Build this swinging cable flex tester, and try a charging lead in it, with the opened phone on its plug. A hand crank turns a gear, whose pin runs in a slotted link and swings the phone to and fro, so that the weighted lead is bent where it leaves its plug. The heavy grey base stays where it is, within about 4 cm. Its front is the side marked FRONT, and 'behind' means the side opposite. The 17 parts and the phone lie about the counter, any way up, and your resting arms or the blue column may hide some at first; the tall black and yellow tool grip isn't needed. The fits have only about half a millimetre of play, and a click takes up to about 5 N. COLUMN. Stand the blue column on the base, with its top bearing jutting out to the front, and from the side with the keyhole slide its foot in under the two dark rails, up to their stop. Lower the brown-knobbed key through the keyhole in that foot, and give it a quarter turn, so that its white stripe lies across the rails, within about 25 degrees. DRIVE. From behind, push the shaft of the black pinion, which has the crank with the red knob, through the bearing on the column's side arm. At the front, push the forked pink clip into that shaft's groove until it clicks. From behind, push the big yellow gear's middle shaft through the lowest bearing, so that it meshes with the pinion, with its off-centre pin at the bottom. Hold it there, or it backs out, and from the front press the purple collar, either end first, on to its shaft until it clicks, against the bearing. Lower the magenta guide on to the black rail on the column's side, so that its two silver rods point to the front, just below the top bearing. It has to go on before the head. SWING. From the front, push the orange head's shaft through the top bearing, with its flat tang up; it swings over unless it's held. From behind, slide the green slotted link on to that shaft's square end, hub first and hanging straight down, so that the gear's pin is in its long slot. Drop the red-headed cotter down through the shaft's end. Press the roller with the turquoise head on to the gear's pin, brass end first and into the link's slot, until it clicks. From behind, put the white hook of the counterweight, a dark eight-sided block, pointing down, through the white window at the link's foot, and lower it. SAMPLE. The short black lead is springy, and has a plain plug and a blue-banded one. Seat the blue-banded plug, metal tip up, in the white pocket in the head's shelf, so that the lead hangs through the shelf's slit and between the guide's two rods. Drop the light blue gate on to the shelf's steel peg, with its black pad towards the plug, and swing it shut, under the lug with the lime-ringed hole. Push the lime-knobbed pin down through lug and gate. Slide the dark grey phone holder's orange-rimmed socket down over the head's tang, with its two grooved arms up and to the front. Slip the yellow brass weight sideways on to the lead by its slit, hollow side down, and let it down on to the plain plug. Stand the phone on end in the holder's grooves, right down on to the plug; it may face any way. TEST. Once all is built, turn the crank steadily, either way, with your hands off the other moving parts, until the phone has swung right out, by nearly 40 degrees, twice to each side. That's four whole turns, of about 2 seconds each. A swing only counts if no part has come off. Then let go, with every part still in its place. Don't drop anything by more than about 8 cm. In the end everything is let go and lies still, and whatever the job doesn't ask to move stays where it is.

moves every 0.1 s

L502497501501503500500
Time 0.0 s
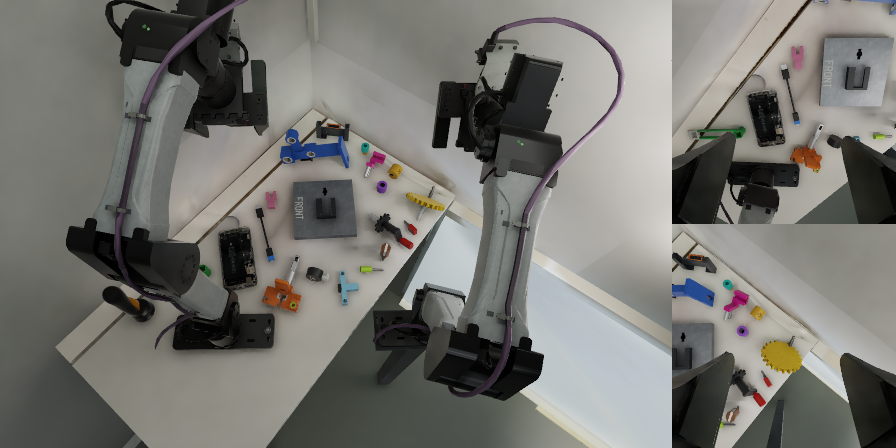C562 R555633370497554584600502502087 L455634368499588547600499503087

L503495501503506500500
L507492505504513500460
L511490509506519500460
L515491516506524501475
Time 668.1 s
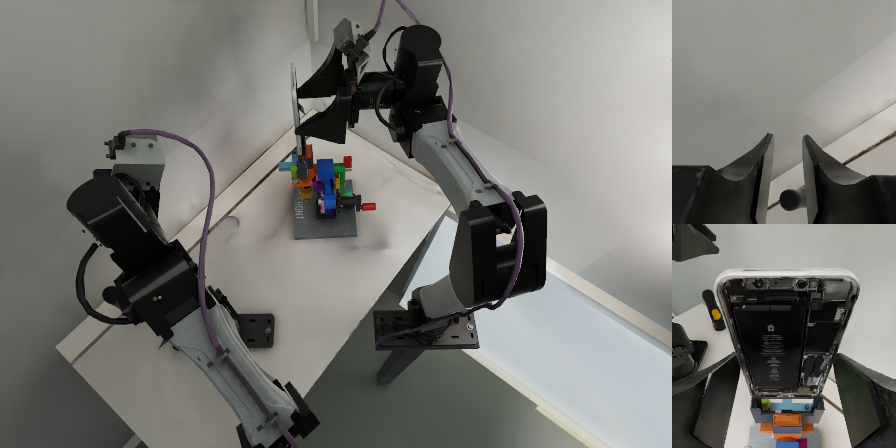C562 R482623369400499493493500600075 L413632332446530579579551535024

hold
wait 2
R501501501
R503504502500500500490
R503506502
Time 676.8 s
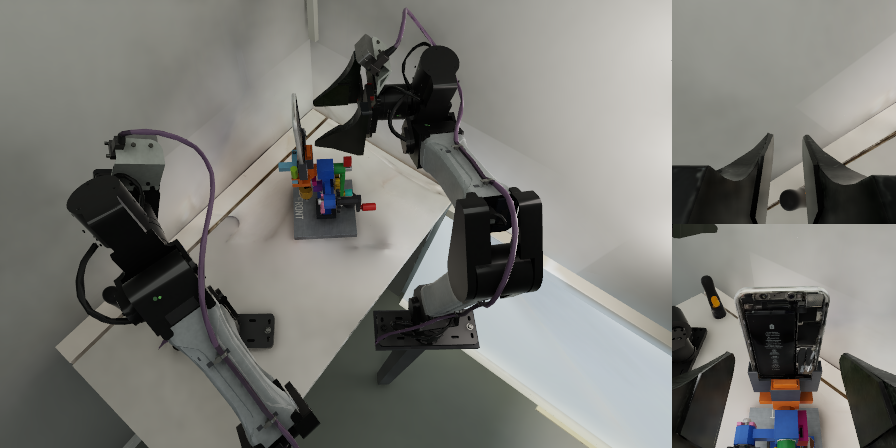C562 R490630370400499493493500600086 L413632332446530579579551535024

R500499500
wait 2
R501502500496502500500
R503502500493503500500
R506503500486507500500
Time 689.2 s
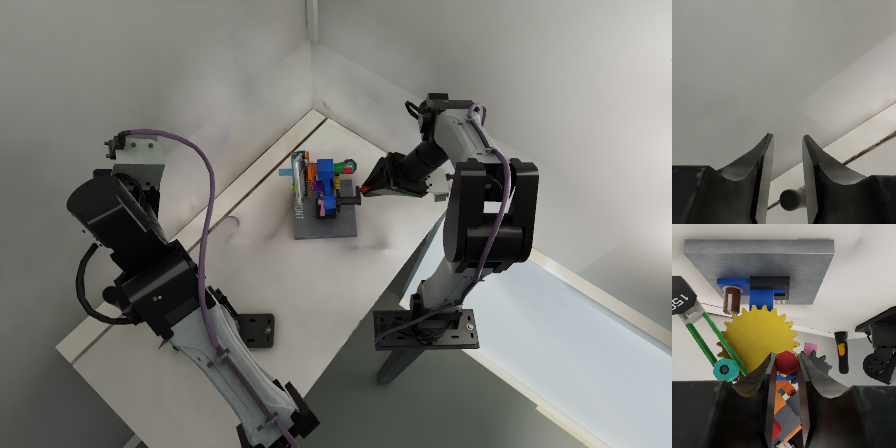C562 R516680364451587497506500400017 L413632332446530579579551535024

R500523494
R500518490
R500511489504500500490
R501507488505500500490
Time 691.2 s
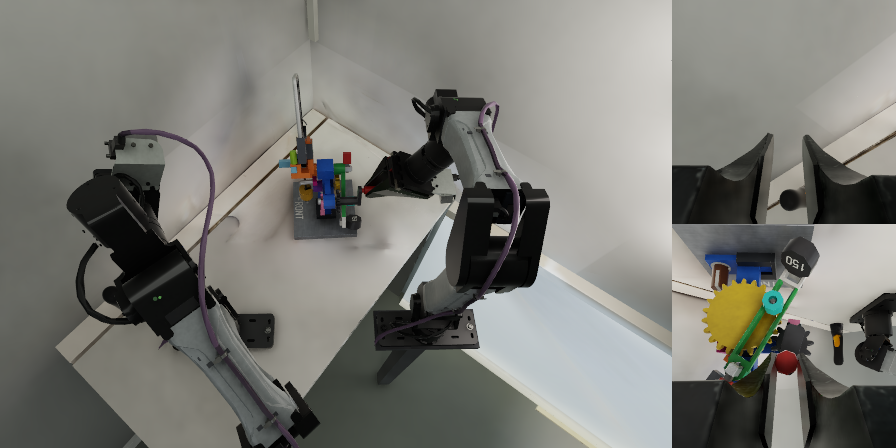C562 R517671360450587499505502400017 L413632332446530579579551535024

R498500515
R498503514
R498505513
R498507514
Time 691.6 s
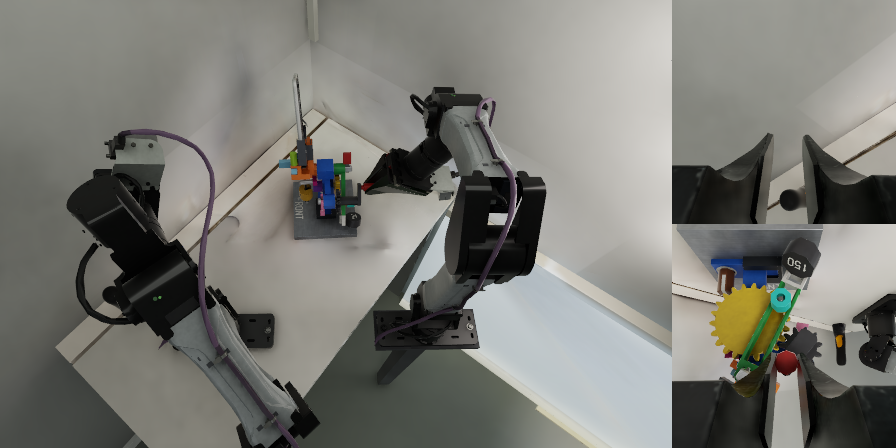C562 R517673362450587498505501400017 L413632332446530579579551535024

R498506512
R498506510
R498507508
R498509508
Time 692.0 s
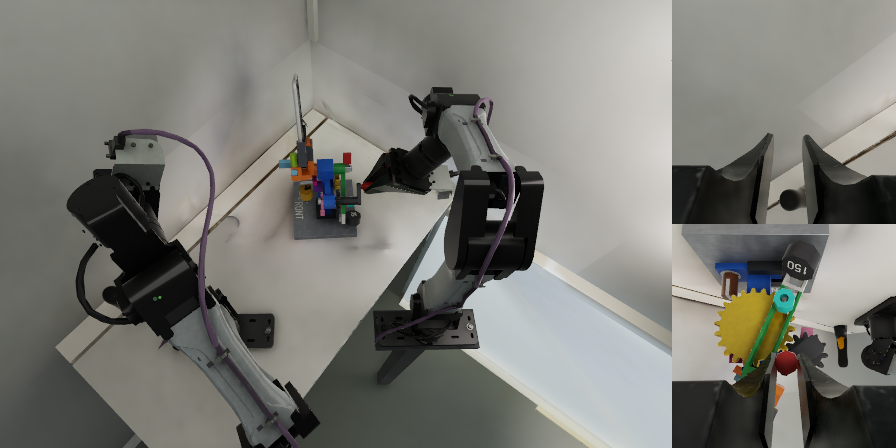C562 R516674363450587498505501400017 L413632332446530579579551535024

R498512508
R498512507
R498509506
R498506504
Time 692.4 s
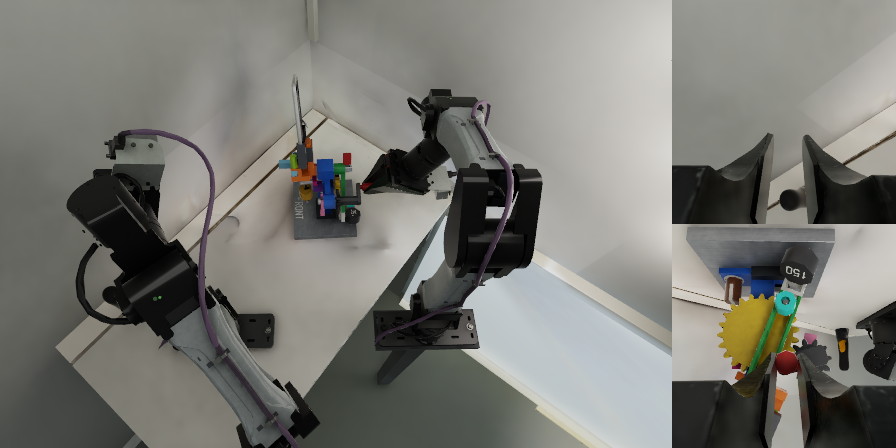C562 R516676364450587499505502400017 L413632332446530579579551535024

R498505504
R498505504
R498505504
R499504503
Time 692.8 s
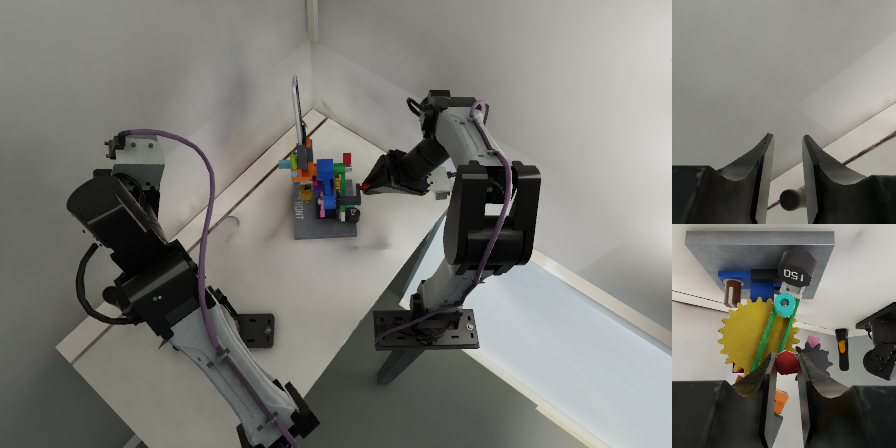C562 R516677364450587498506501400017 L413632332446530579579551535024

R499501503
R499499503
R499499503
R499499502
R499498502
R499498502
R499498502
R499498502
R499498502
R499498502
R499505502
R499512503
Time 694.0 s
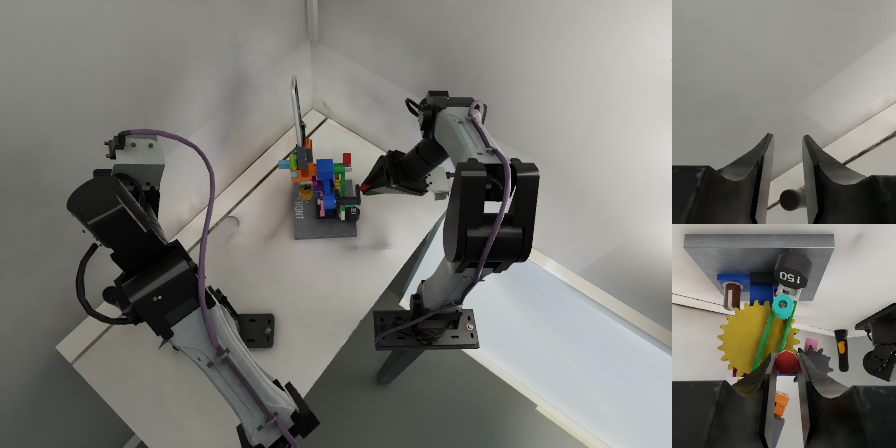C562 R516678365451587497506500400016 L413632332446530579579551535024

R500518499
R500524495
R501523490
R502519486
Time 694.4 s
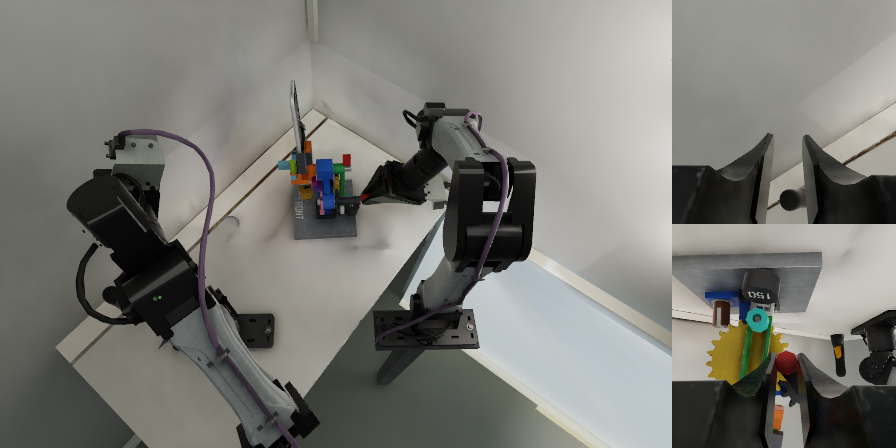C562 R516684361450587494506496400016 L413632332446530579579551535024

R502512484503501500490
R502508483505500500490
R502503479504500499490
R502499475
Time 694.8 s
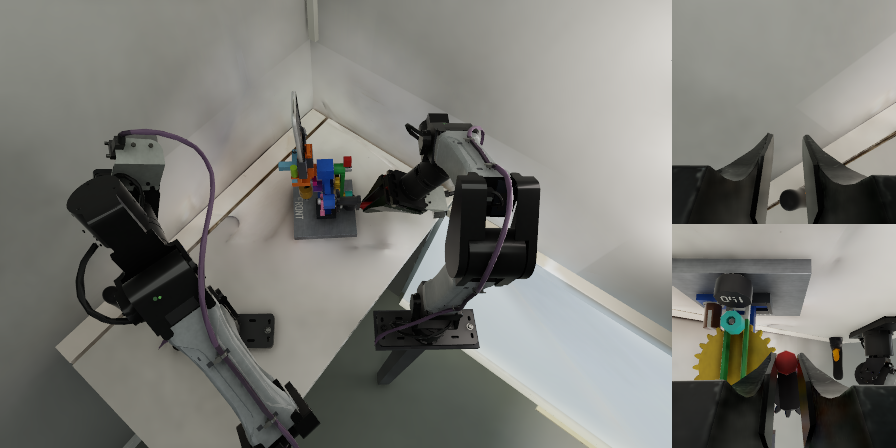C562 R516685358450586499505502400016 L413632332446530579579551535024

R502493473
R502487472
R502481474
R501475477
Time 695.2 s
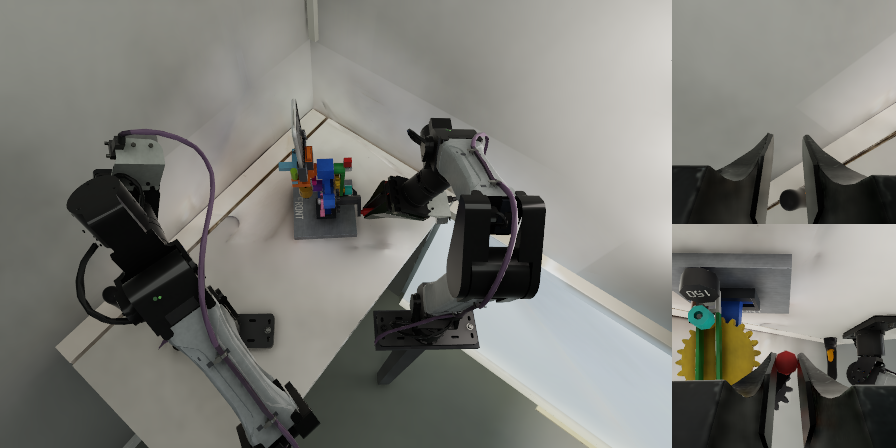C562 R517683353451587499505501400016 L413632332446530579579551535024

R501472484
R501469492
R501469500
R500470507
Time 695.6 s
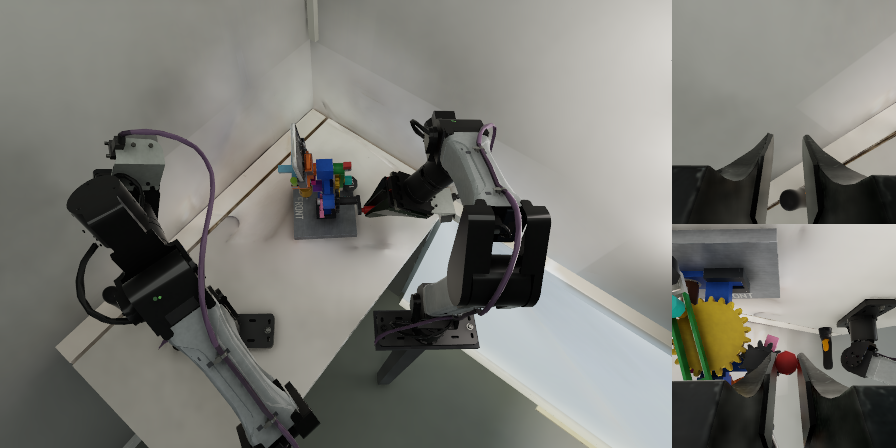C562 R517675351451587497505499400016 L413632332446530579579551535024

R501475513
R500482517
R500491515497499501490
R500494514497498501490
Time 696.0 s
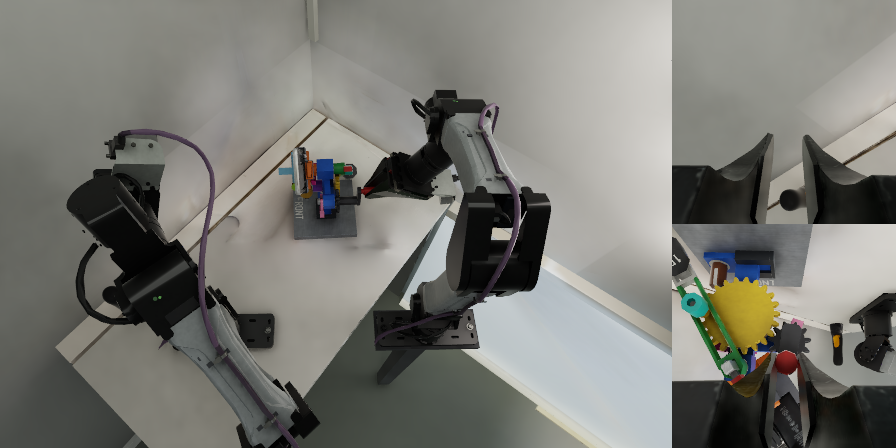C562 R516671359451587500505502400016 L413632332446530579579551535024

R500497514
R499500515
R500504515
R500508516
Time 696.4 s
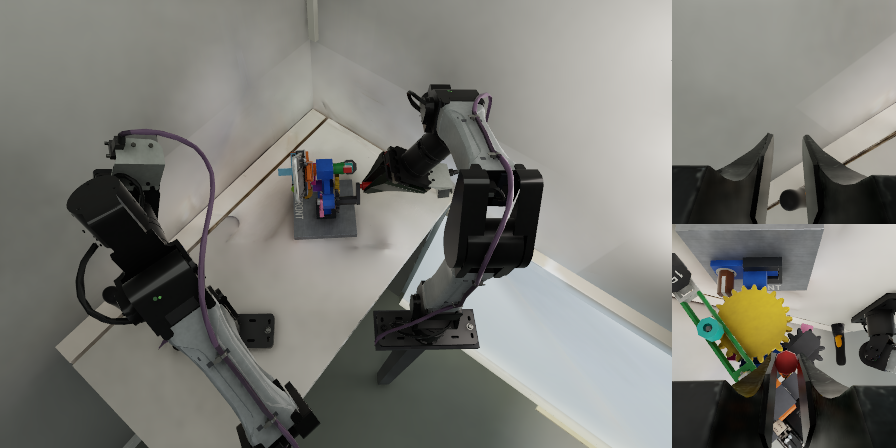C562 R516673363451587495506498400016 L413632332446530579579551535024

R500513515
R500516513503500501490
R500519508503500501490
R500524504503501501490
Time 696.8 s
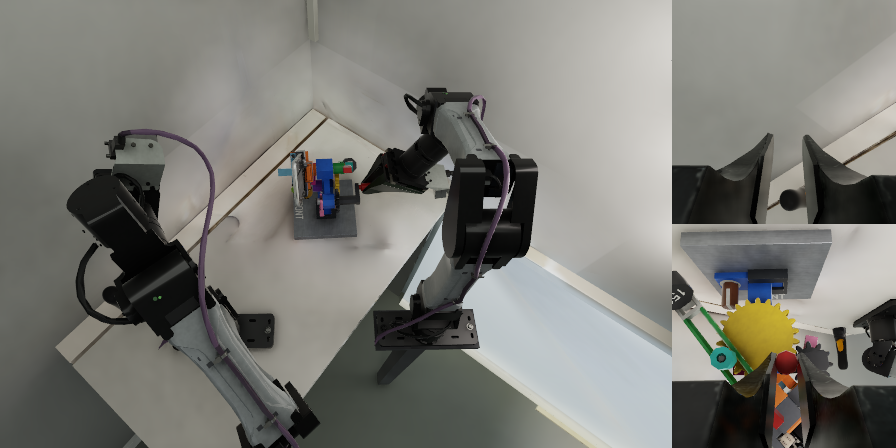C562 R516678365451587495507498400016 L413632332446530579579551535024

R501525499503501501490
R502524494503501501490
R503519490503501501490
R503514488505501500490
